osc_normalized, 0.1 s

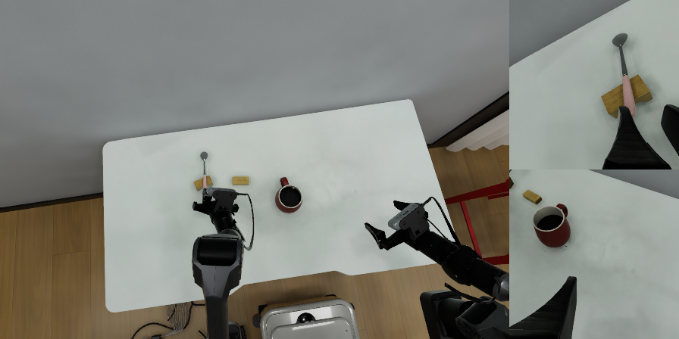R 274 -165 248, 64 36 -68, 45 -89 -4, 99. L 445 300 77, 79 22 -57, -9 -88 -47, 31. Camera 194 213 1159, 27 -6 -96, -15 -99 2

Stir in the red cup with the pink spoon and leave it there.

[-0.012, -0.013, 0.002, 0.002, -0.007, -0.008, -1.00, 0.000, 0.000, 0.000, 0.000, 0.000, 0.000, 0.40]
